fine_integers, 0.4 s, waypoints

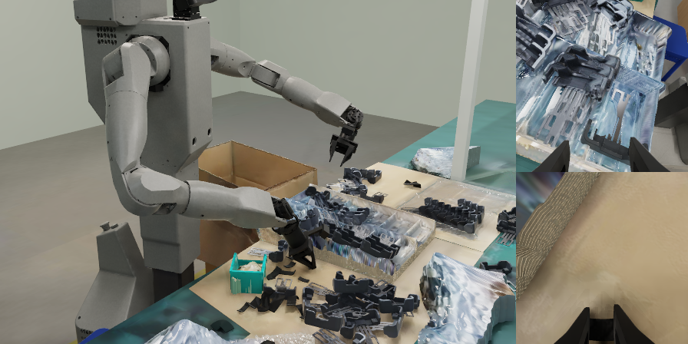R 571 -147 14, 47 20 -86, 26 -96 -8, 16. L 537 310 203, -14 -81 -56, -96 -4 29, 41. Camera 957 -1721 909, -32 88 -34, 94 34 0
57139,-14696,1370,-28782,-3440,-7659,1628,53728,31005,20320,17215,-14226,5873,4062

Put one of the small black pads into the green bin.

56760,-14871,4508,-28824,-3491,-7661,1027,53728,31035,20321,17219,-14238,5869,4168
